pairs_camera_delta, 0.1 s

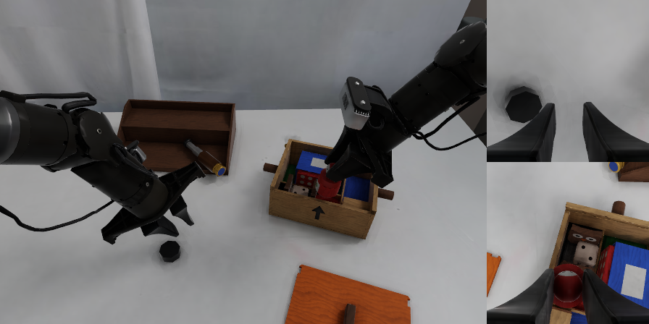R 142 8 519, -56 57 60, 9 -67 73, 22. L -102 95 525, 37 54 76, 81 -59 3, 22. Camera 485, -1 -74 -67

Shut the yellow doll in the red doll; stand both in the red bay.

R: position x=+13 y=+2 z=+11 rotation rx=-0.8 ry=-0.4 rz=-1.8 grip=-22 | L: rotation rx=+0.0 ry=+0.0 rz=+0.1 grip=+1
